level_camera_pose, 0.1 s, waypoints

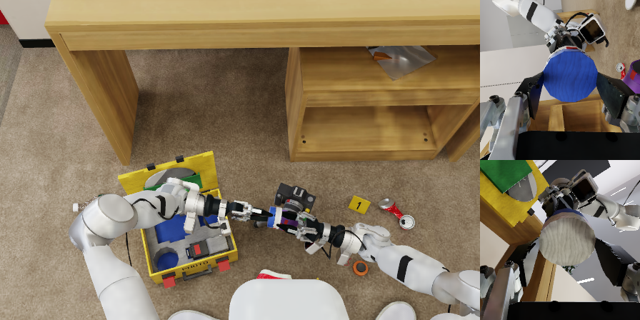R 100 1206 438, -96 -18 23, -9 -58 -81, 62. L 67 1203 443, 99 6 -15, -4 99 15, 60. Camera 1581, -1 88 47, 100 1 0
R525802359404482523491442419062 L517801361599506485496599515060

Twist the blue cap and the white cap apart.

R527802359404482523491442419039 L517801361599505485497599516037
